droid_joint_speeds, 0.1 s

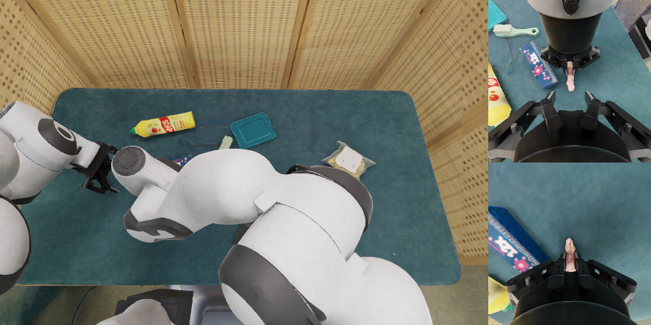R joints 34 42 21 -108 -22 155 129, 378 299 26, 4 17 -98, -96 27 0, 14. L joints 2 13 24 -138 -30 129 109, 400 380 89, -11 -39 -91, -96 27 0, 63. Camera 170 -6 865, 37 2 -93, 7 -100 1

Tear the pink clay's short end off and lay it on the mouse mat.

[-0.05, -0.11, 0.06, -0.03, 0.05, -0.09, -0.03, 1.00, -0.02, -0.02, -0.02, -0.07, -0.03, 0.06, 0.00, 0.26]
